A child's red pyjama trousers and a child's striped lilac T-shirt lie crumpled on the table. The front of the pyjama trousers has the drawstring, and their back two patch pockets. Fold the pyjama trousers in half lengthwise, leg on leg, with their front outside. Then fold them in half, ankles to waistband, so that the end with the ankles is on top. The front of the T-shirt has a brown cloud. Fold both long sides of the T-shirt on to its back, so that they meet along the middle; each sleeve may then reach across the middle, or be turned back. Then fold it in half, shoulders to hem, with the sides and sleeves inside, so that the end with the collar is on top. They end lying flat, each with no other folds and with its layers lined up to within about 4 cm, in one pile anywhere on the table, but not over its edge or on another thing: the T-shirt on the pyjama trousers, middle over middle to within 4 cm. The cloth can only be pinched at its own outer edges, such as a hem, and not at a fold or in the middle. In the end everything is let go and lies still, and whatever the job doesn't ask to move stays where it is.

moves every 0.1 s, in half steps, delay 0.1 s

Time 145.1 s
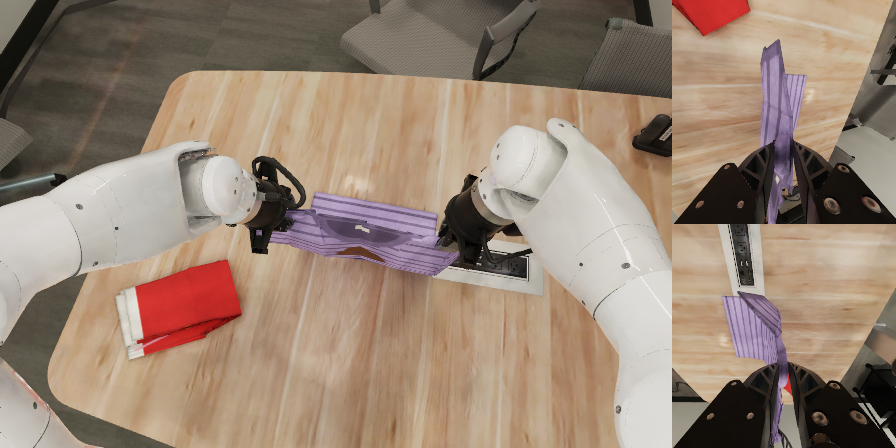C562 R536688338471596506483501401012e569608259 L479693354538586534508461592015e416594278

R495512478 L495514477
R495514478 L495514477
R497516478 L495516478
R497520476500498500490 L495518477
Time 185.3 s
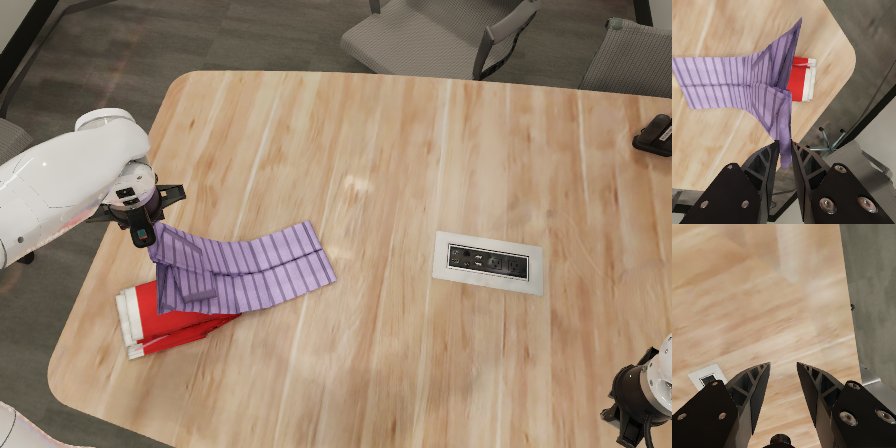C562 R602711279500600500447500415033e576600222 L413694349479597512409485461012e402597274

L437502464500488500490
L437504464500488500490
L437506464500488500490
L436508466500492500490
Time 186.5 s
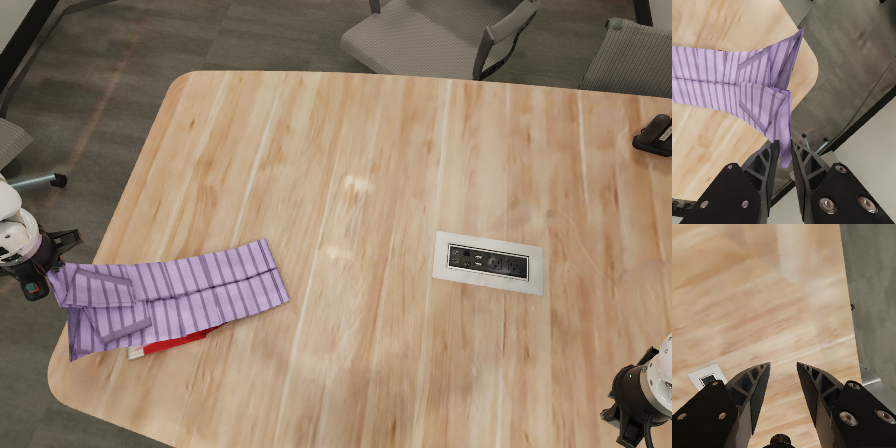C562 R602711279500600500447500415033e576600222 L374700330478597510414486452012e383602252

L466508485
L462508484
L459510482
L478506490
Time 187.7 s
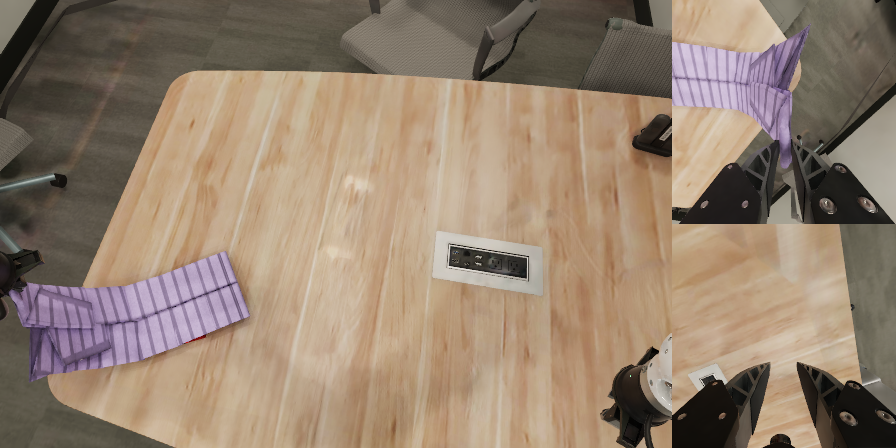C562 R602711279500600500447500415033e576600222 L360704323479597510414486451012e379604247

L487500497
L491500498
hold
hold
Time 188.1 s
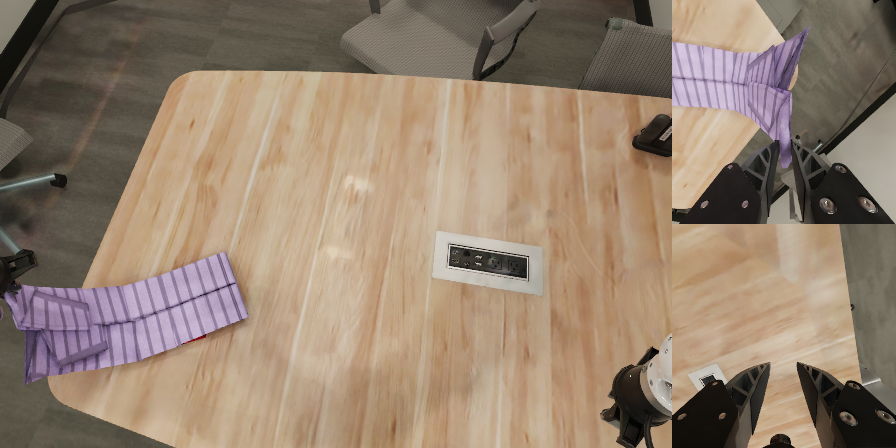C562 R602711279500600500447500415033e576600222 L358704322478597510414485451012e379604246

hold
hold
L521506520497502507490
L541512538495504513490
L557518547493506516490
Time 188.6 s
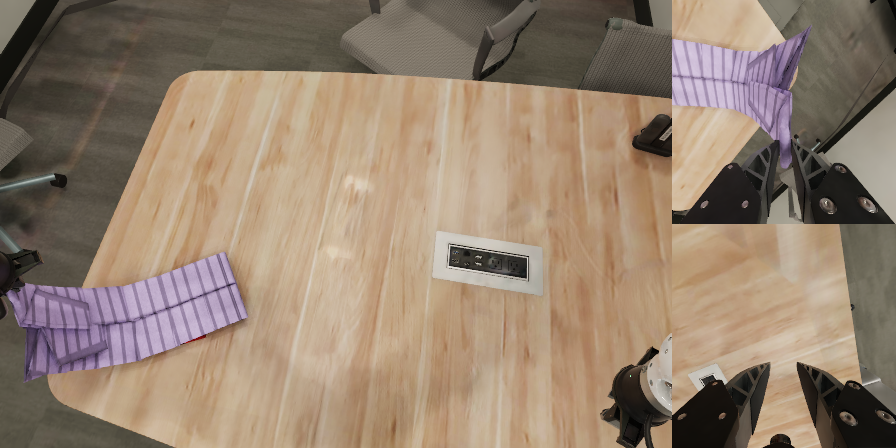C562 R602711279500600500447500415033e576600222 L360705325475596508415482451012e380604250

L557518547493508516490
L559518547493508514490
L557516545493506516490
L558510541492504520490e565490586
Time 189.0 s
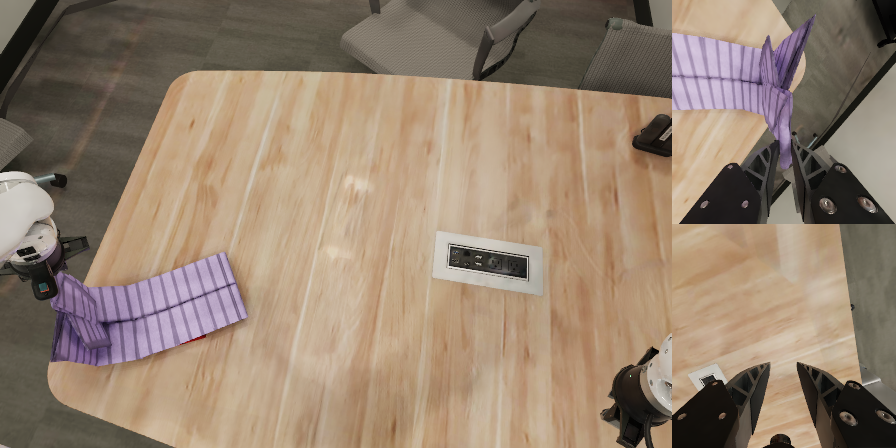C562 R602711279500600500447500415033e576600222 L371709334465593505415470456012e385604265

L561508538491504524490e582490591
L563504536490504529490
L566504531490502529490
L568506531490502529490
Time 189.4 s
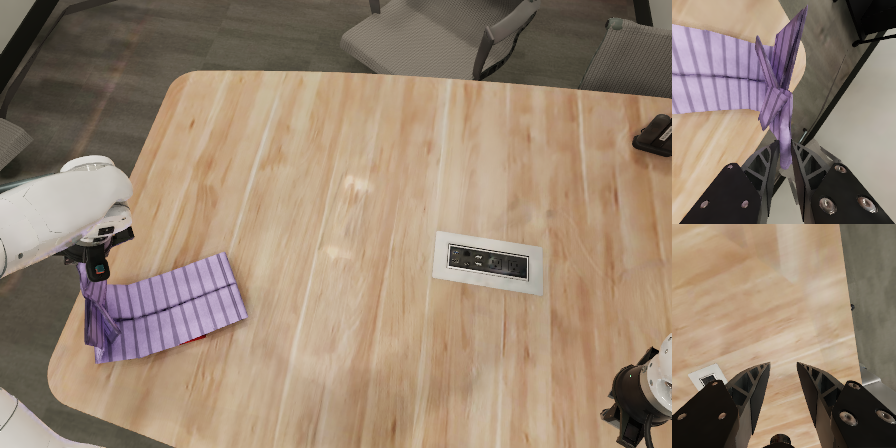C562 R602711279500600500447500415033e576600222 L383710341449586499422453459012e400604282

L568508531488502529490
L568514531491502524490
L568520533494504520490
L565526527493504516490
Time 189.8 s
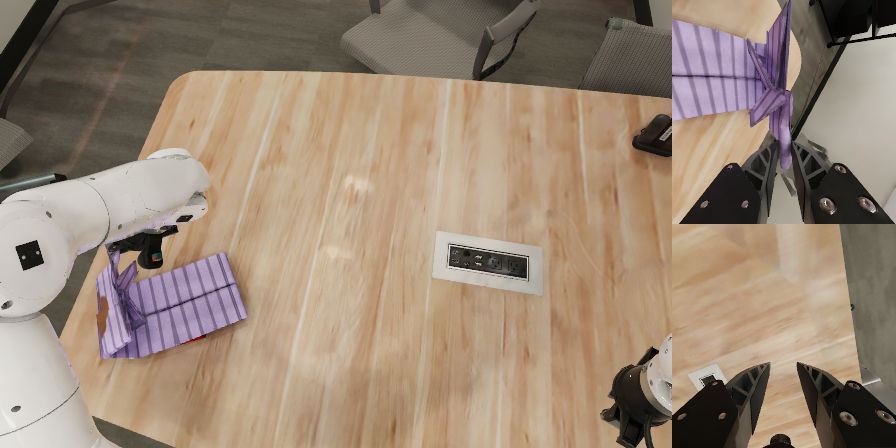C562 R602711279500600500447500415033e576600222 L396712346434575493432437464012e419610296

L565530527495502513490e588546539
L561534526496502511490e589550532
L557536527495504513490
L554542523496502511490
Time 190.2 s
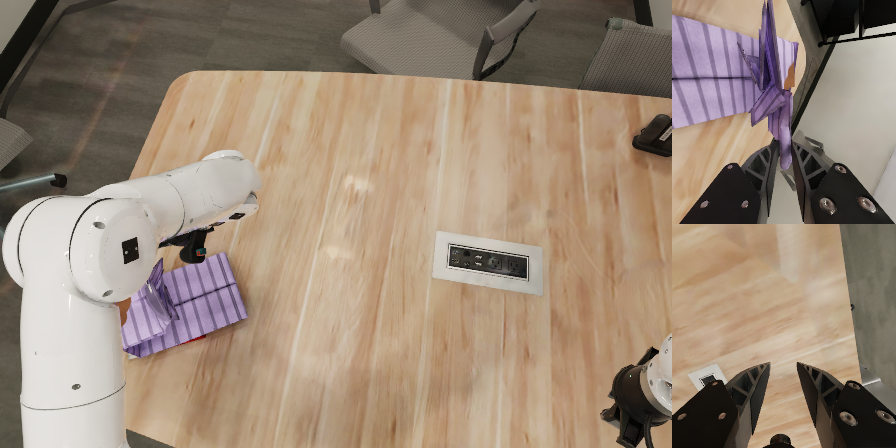C562 R602711279500600500447500415033e576600222 L408719351428568491437429467012e434619304

L556550521497502507490
L549554520e558562514
L546558517e557562508
L541556520
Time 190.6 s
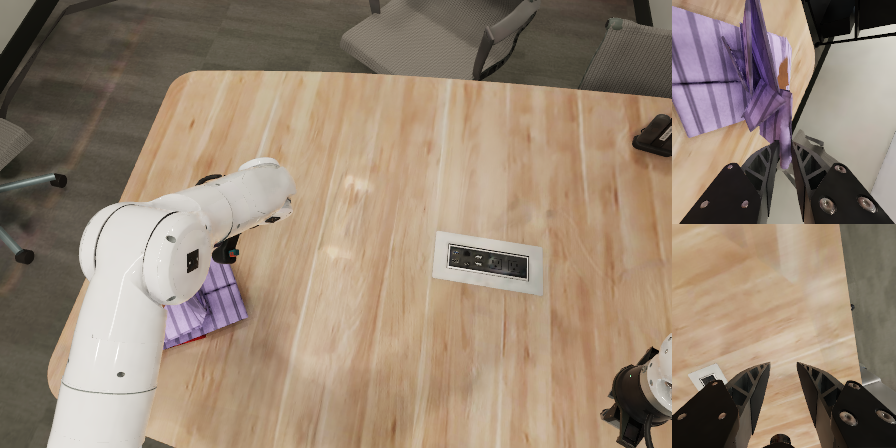C562 R602711279500600500447500415033e576600222 L418729355425565490440426469012e445632308

L540558516
L542560514
L544562515
L528538508500500498519e525550495
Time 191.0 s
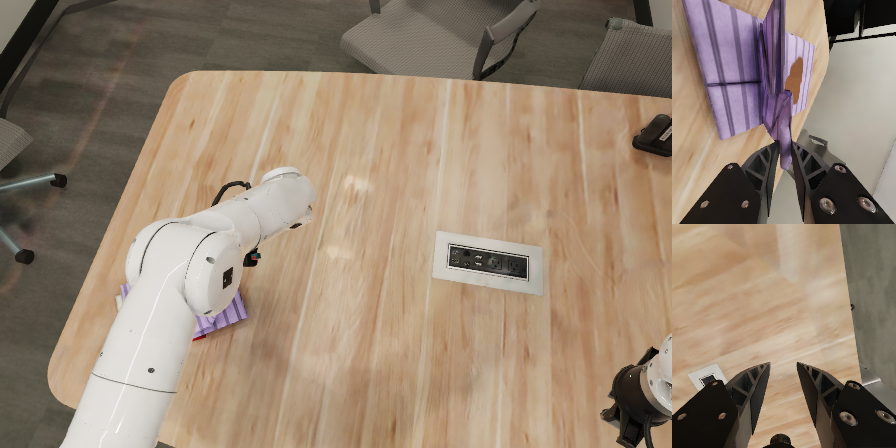C562 R602711279500600500447500415033e576600222 L426740359424565490441426469012e451646309

L513514501502500498519e517514494
L501496504502500502514
hold
hold
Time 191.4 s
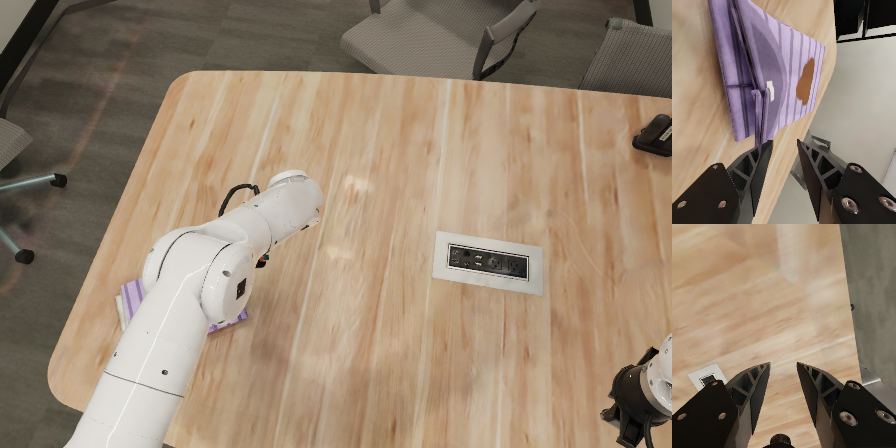C562 R602711279500600500447500415033e576600222 L428743360425565490440426469029e454651309

L502504498
L502502498
L520464500
L538426504
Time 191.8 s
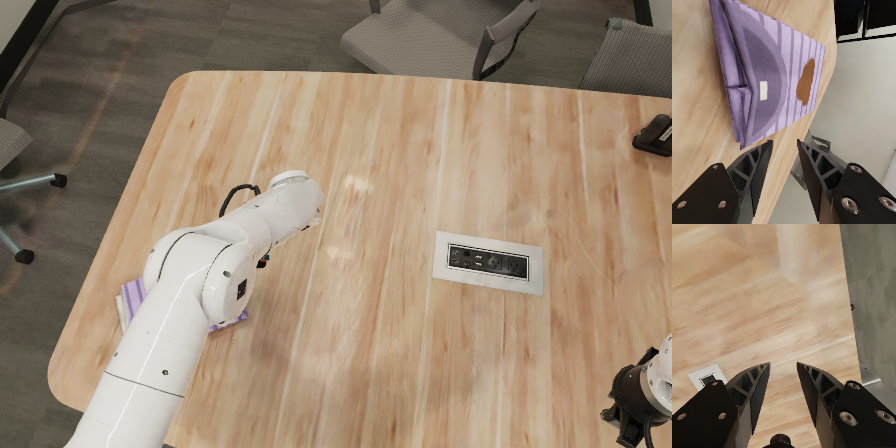C562 R602711279500600500447500415033e576600222 L429742359425565490440426469029e454650309

L550408512
L549412508
L530450506
L511484506e515492493
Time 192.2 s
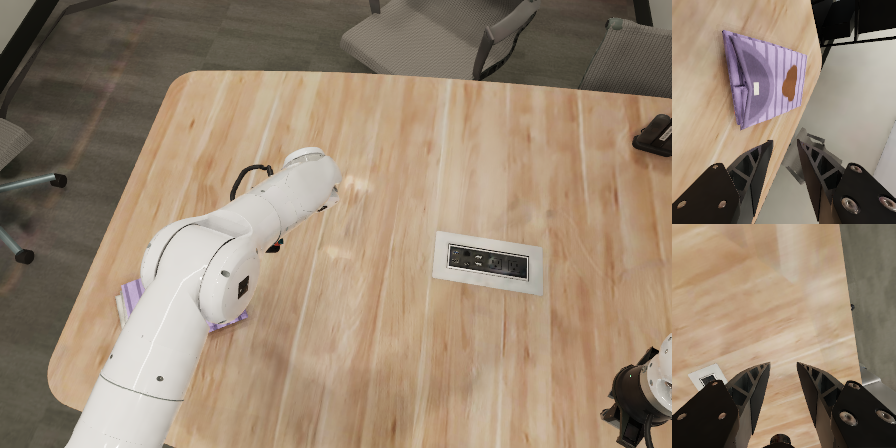C562 R602711279500600500447500415033e576600222 L437726361425565490440426468029e457642307

L502502498e511500496
hold
hold
hold
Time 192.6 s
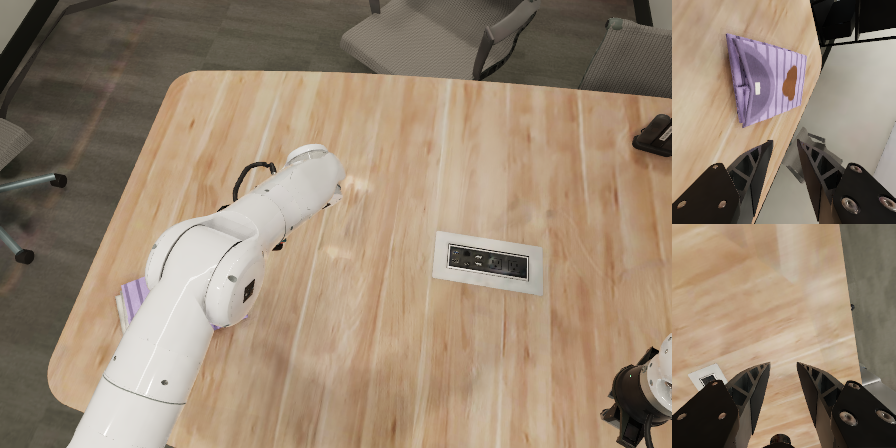C562 R602711279500600500447500415033e576600222 L438726361425565490440426469029e458641306

hold
hold
hold
hold
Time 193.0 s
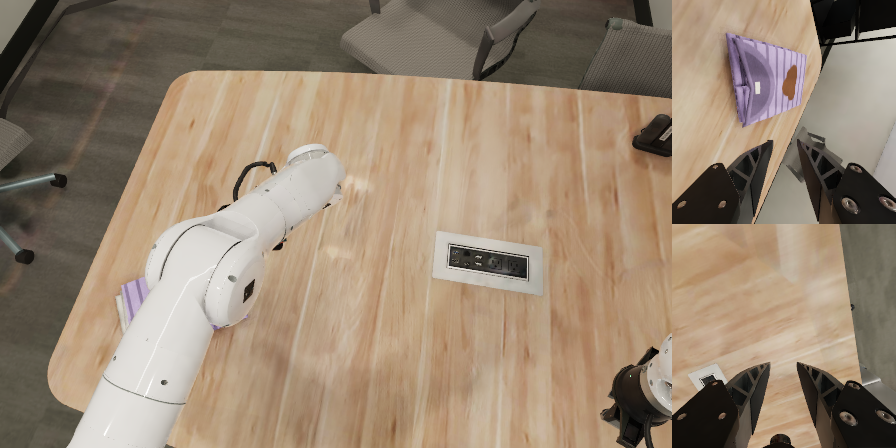C562 R602711279500600500447500415033e576600222 L438725361425565490440426469029e458641306

hold
hold
hold
hold
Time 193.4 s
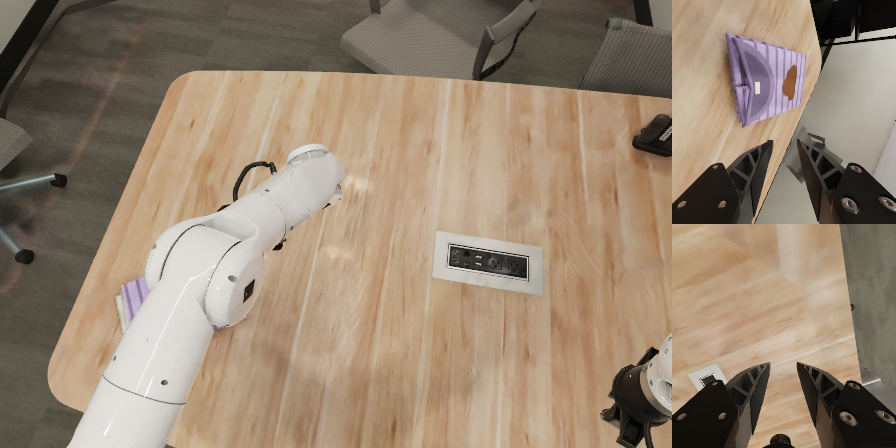C562 R602711279500600500447500415033e576600222 L438725361425565490440426469029e458641306

hold
hold
hold
hold
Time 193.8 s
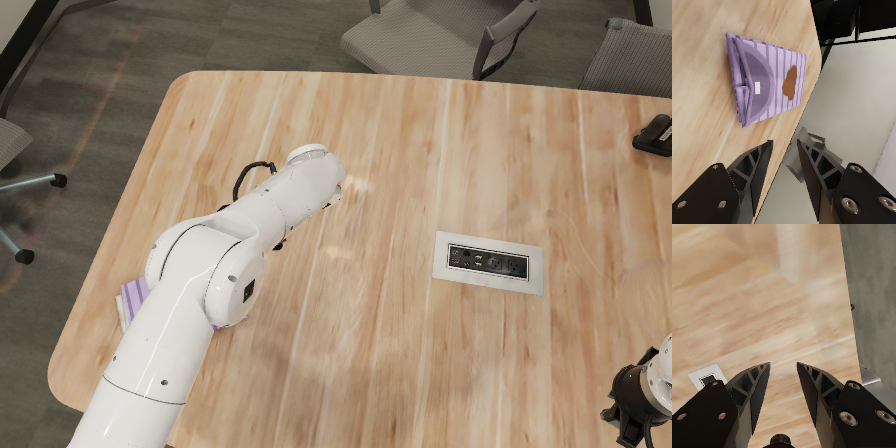C562 R602711279500600500447500415033e576600222 L438725361425565490440426469029e458641306

done
